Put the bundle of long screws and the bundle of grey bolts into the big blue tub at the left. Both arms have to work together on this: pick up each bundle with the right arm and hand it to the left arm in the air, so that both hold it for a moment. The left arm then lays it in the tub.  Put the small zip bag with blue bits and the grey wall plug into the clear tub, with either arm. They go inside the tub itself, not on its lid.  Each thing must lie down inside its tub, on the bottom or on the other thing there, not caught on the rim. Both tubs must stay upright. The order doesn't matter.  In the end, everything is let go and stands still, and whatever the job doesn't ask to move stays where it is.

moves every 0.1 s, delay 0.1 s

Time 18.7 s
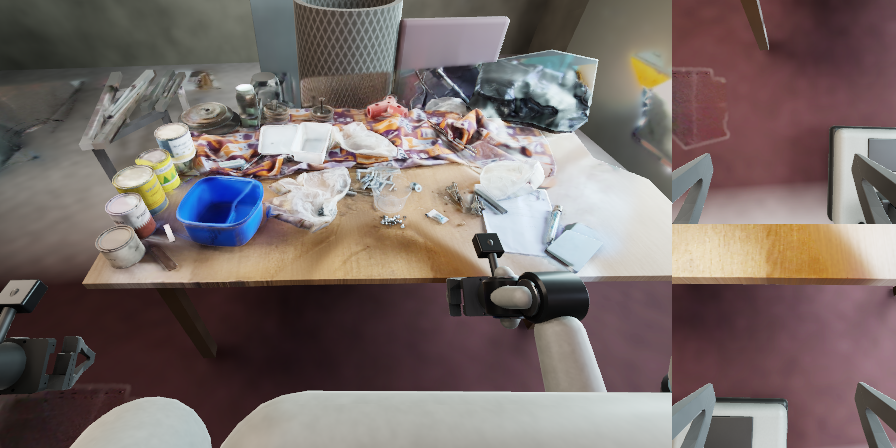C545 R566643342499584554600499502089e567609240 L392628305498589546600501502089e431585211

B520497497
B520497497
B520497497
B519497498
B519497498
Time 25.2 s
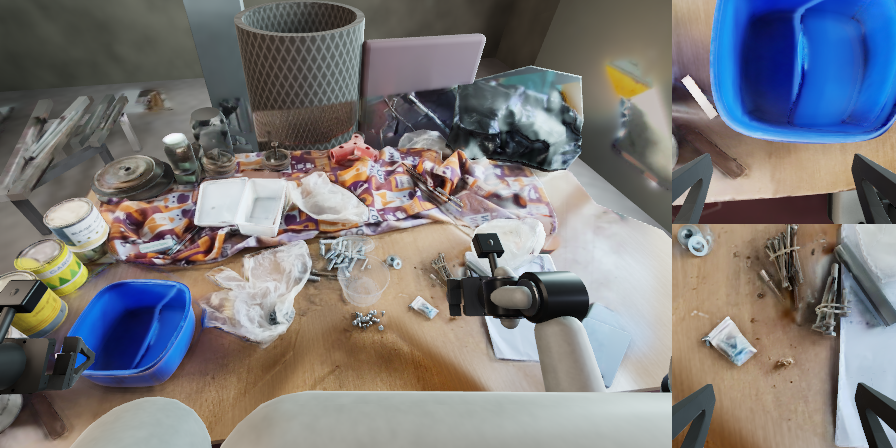C546 R569645339499584554600499503089e571611236 L395630301498589546600501503089e434588207

B520497497
B520497497
B519497497
B519497497
B519497497
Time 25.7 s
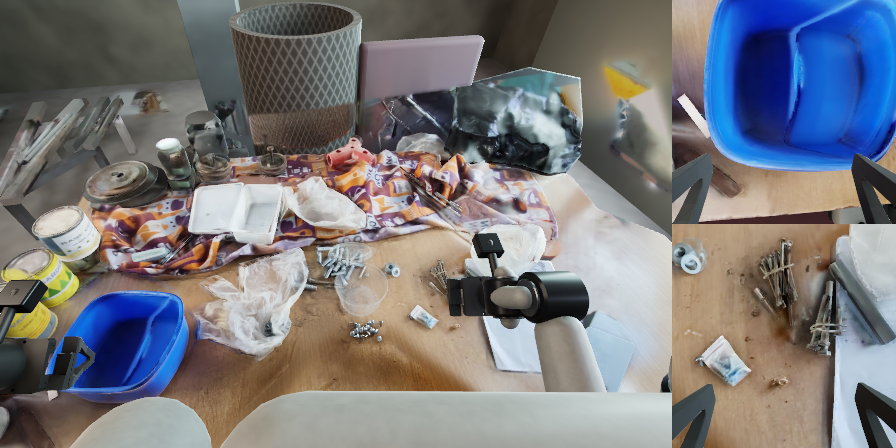C545 R567644342499584554600499503089e569610240 L393629304498589546600501503089e433587210

B519497498
B520497498
B520497498
B520497497
B520497497
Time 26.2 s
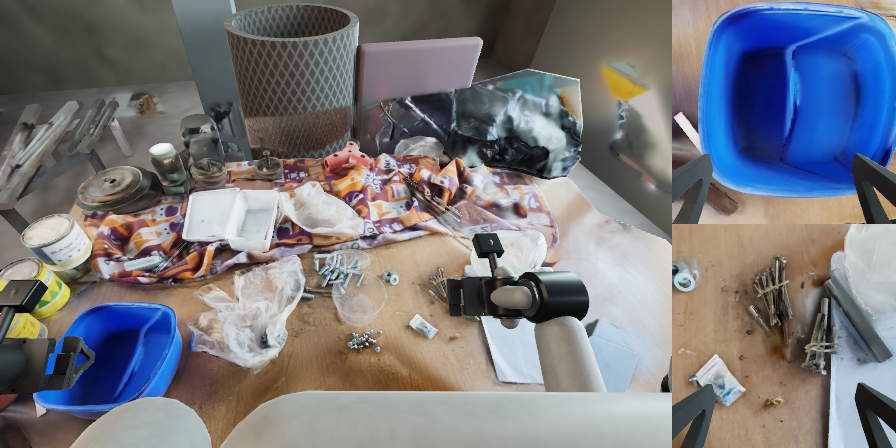C545 R568645342499584554600499503089e570611239 L394630303498589546600501503089e434588210

B520497497
B519497497
B519497497
B519497497
B519497498
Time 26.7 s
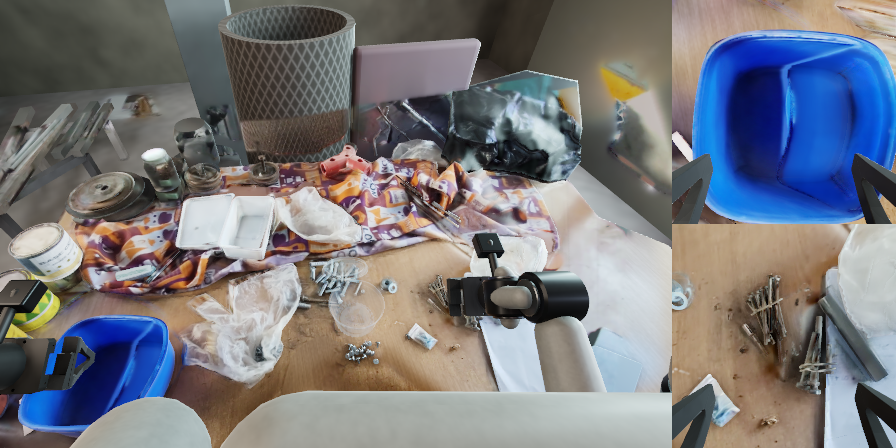C546 R565645340499584554600499503089e566611237 L390631302498589546600501502089e430588208

B515498499
B510499499
B505499499
hold
hold
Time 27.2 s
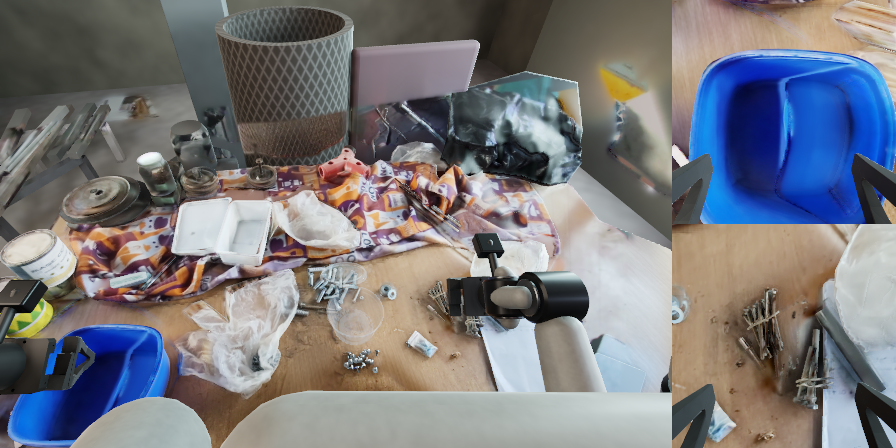C546 R565647341499584554600499503089e566613239 L391632304498589546600501503089e430590210

hold
R496509507496497502461
R492519514491494503461
R490522519489492503475
R489516518491492503500
